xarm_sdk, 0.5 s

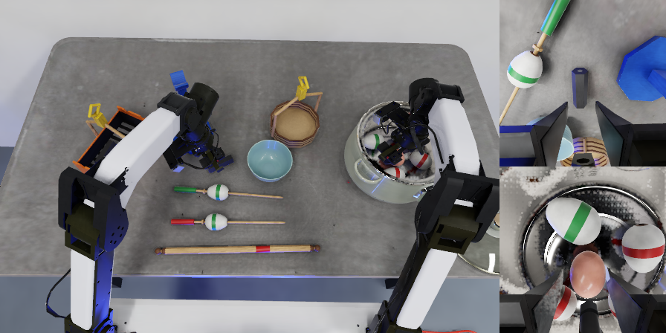R 423 -384 74, 1 -1 -100, 55 -84 1, 51. L 422 82 74, 13 -21 -97, 87 50 1, 35. Camera -6 -1 852, 45 -1 -89, 1 -100 2
right.set_servo_cartesian([423.3, -383.7, 74.0, 179.5, -0.1, 33.4])
right.set_gripper_position(496)
left.set_servo_cartesian([421.5, 81.5, 73.6, 179.6, 14.0, 119.6])
left.set_gripper_position(339)

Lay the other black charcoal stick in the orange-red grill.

right.set_servo_cartesian([428.4, -385.4, 76.6, 179.5, -0.1, 33.2])
right.set_gripper_position(490)
left.set_servo_cartesian([422.6, 76.1, 54.8, 180.0, 14.4, 119.3])
left.set_gripper_position(442)
